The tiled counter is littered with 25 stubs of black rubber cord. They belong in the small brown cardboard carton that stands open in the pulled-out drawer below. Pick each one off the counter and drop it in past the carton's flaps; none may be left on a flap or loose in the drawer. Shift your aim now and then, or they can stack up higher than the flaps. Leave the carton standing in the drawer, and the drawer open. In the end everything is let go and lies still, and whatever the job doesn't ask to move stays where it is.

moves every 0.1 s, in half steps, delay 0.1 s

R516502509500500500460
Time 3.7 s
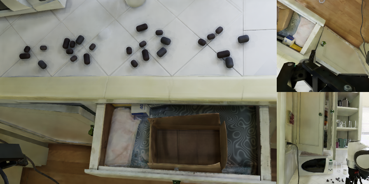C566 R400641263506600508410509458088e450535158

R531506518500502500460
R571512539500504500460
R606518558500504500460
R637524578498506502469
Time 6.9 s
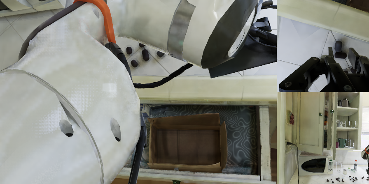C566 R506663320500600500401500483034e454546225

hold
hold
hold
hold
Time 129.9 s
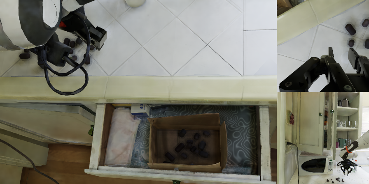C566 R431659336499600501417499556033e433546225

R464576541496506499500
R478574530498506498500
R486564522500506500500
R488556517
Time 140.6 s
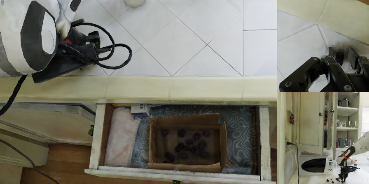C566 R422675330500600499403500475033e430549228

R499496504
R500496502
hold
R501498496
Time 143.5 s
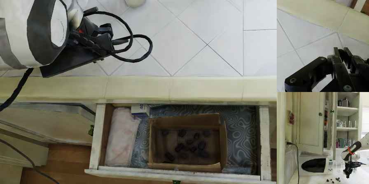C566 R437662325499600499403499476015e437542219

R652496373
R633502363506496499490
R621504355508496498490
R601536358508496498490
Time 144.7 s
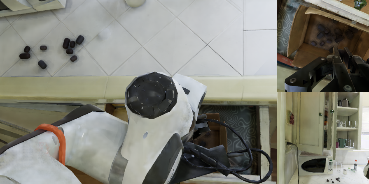C566 R475692282498600499403498475015e448539213

R517528523
R516508525
R514500524505500497490
R511498520505502497490
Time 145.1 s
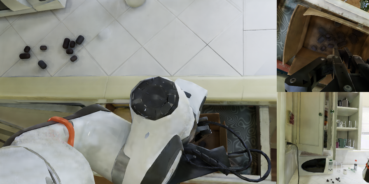C566 R476698282499600497403499474015e447542220

R510500518
R509502514
R506504509
R505504505
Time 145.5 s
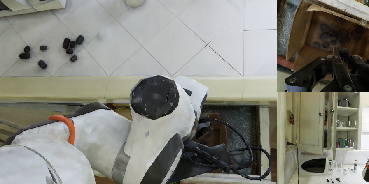C566 R477697284500600499403500475015e447542220

R502504502
hold
hold
hold
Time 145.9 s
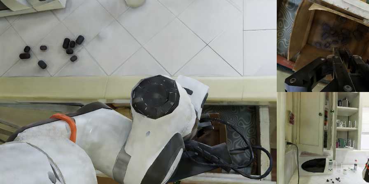C566 R478698284501600500403501475015e447543221

hold
hold
R498498500500500502519
R498498500500500502519
R500478500500498502518
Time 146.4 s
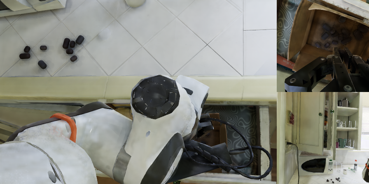C566 R478698284500600500403500475019e447543221

R500460498500498500509
R496412501500502500500
R492368502500508502500
R473332518503520503500
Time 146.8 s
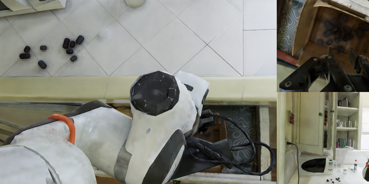C566 R479694286502600500403502474033e447541217

R459312534505530505500
R439332565507540505500
R426360589509546504500
R413412614507552503500
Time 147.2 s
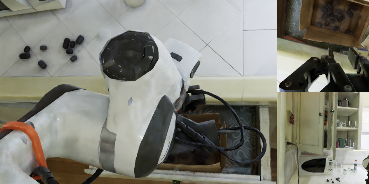C566 R474669295500600506401501488033e449535201

R407456632504556501500
R394488639502558502500
R387508643503560503500
R375516637503558503500
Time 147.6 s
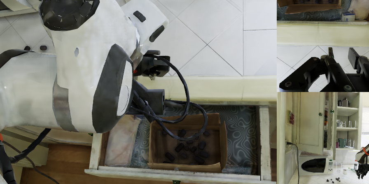C566 R459658314500599514401498514033e446535204

R368516633505558505500
R360514622505554505500
R354512613507552505500
R367518598505544503500
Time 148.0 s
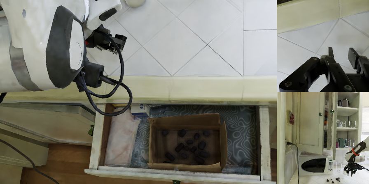C566 R439659333500598517408493538033e438540216

R380524587505536503500
R413538569502528502500
R437550557502522500500
R467554542500516500500
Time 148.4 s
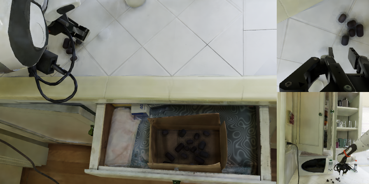C566 R420662344500598520415490552033e430546225

R483556533500512500500
R494548520500508498500
R498540511500508498500
R499528504500506500500
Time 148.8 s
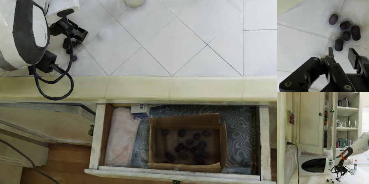C566 R418670348501598520417490555033e427551230

R498522502500506500500
R498512500
R498506500
R496504501
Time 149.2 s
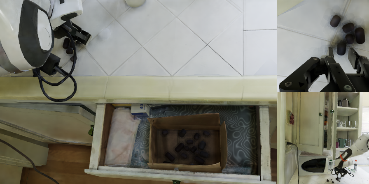C566 R418673348502598520417490555033e426553232

R496502501
hold
hold
hold
hold
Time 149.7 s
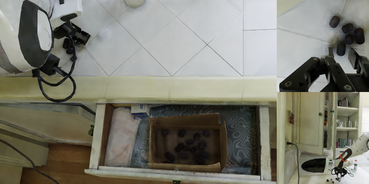C566 R417673348501598520418490556033e426553232

hold
hold
hold
hold
